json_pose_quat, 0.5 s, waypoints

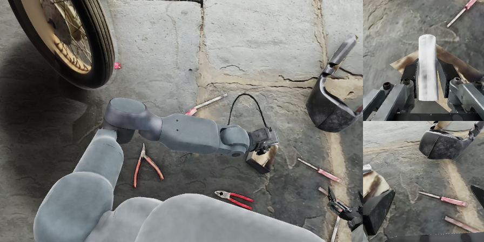R 313 -464 274, 81 13 -58, 15 -99 -2, 101. L 425 -211 163, 33 -55 -77, -85 -52 1, 24. Camera 102 53 1207, 28 9 -96, 31 -95 0
{"right": {"position": [0.313, -0.464, 0.274], "rotation": [0.043, -0.885, -0.063, -0.458], "gripper": 0.101}, "left": {"position": [0.425, -0.211, 0.163], "rotation": [0.170, 0.819, -0.460, 0.298], "gripper": 0.024}}

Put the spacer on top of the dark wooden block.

{"right": {"rotation": [0.042, -0.886, -0.063, -0.458]}, "left": {"position": [0.416, -0.223, 0.139], "rotation": [0.167, 0.821, -0.458, 0.296], "gripper": 0.000}}
